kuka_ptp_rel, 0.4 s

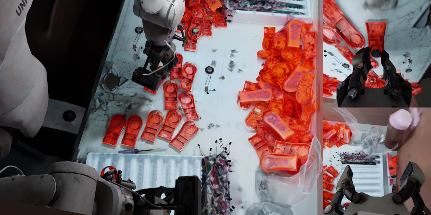R joints -88 -74 92 -126 -73 2 64, 460 -254 212, 81 11 -58, 13 -99 0, 120. L joints 8 -45 25 -103 48 -33 -49, 317 208 32, 0 0 -100, -96 29 0, 22. Camera 434 -432 953, -9 49 -87, 98 17 0

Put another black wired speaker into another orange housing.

L: PTP_REL {A1 0.94, A2 -0.69, A3 0.10, A4 1.24, A5 0.97, A6 0.26, A7 0.85}
L: GRIP(35.5)
